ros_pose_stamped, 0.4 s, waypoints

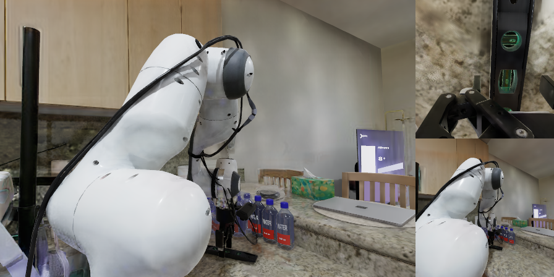R 470 322 17, -2 2 -100, -89 -46 1, 72. Camera -79 -286 417, 62 79 3, 79 -62 -3
pose: {position: {x: 0.4702, y: 0.3224, z: 0.0172}, orientation: {x: -0.853, y: 0.521, z: 0.013, w: 0.005}}
gripper: {position: 0.0722}

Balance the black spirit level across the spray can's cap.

pose: {position: {x: 0.4739, y: 0.3223, z: 0.0126}, orientation: {x: -0.850, y: 0.527, z: 0.001, w: 0.001}}
